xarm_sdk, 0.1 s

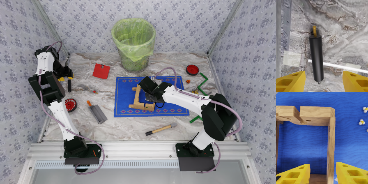R 294 -90 102, 46 -3 -89, -12 -99 -3, 32. L 447 481 76, 5 -1 -100, 24 -97 3, 44. Camera -112 -2 853, 50 0 -87, 0 -100 -1
right.set_servo_cartesian([293.7, -90.5, 101.6, -178.1, -27.6, -7.7])
right.set_gripper_position(294)
left.set_servo_cartesian([447.0, 481.4, 76.4, 178.5, -2.8, 13.8])
left.set_gripper_position(407)

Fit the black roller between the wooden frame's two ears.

right.set_servo_cartesian([298.1, -103.2, 95.7, -179.9, -29.8, -9.3])
right.set_gripper_position(286)
left.set_servo_cartesian([435.1, 492.4, 59.5, 180.2, 0.2, 16.3])
left.set_gripper_position(396)
